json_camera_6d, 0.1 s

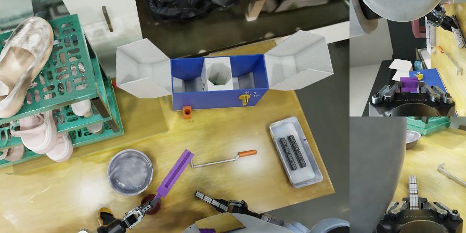R 144 313 1110, -74 -19 64, 45 -86 25, 19. L -56 258 942, 82 -56 15, -7 16 98, 30. Camera 1178, 0 -27 -96
{"right": {"position": [0.144, 0.313, 1.110], "rotation": [-0.500, -0.475, -0.724, 0.445, -0.858, 0.255], "gripper": 0.019}, "left": {"position": [-0.056, 0.258, 0.942], "rotation": [0.571, 0.816, -0.091, -0.074, 0.162, 0.984], "gripper": 0.030}}

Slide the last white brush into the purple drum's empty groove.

{"right": {"position": [0.152, 0.269, 1.089], "rotation": [-0.498, -0.467, -0.731, 0.447, -0.860, 0.245], "gripper": 0.000}, "left": {"position": [-0.056, 0.258, 0.942], "rotation": [0.571, 0.815, -0.092, -0.074, 0.163, 0.984], "gripper": 0.000}}
